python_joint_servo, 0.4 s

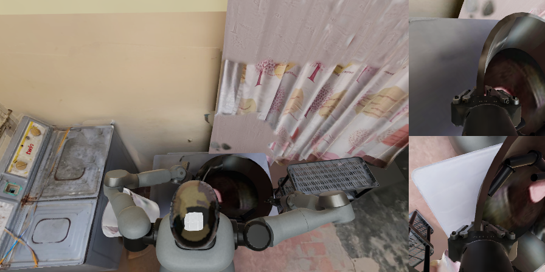R joints -145 -19 40 89 -52 9 16, 321 -442 78, 30 35 -89, 25 87 43, 13. L joints 12 -53 68 -86 -117 21 -23, 453 -10 75, 21 -48 -85, -26 -87 42, 15. Camera -176 -17 1560, 56 0 -83, 2 -100 2
right.servo_j([-2.528, -0.331, 0.697, 1.550, -0.909, 0.155, 0.279])
right.gripper.move(0.013)
left.servo_j([0.205, -0.928, 1.195, -1.508, -2.041, 0.370, -0.403])
left.gripper.move(0.015)

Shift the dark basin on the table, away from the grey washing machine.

right.servo_j([-2.531, -0.331, 0.693, 1.552, -0.903, 0.158, 0.277])
right.gripper.move(0.000)
left.servo_j([0.201, -0.934, 1.197, -1.504, -2.042, 0.372, -0.398])
left.gripper.move(0.043)
